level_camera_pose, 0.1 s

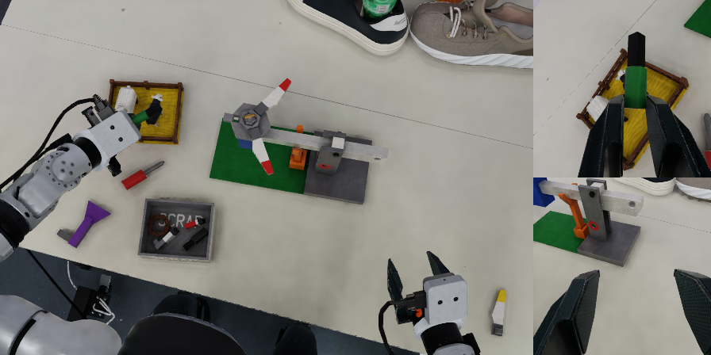R 206 796 117, -19 36 91, 98 1 20, 54. L -216 835 348, 45 57 69, 52 46 -72, 15. Camera 947, 0 96 29, 100 0 0
R551699279481536591598501520054 L446709337545557569552546428015

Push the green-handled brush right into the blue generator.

L453708337554555564534554423000
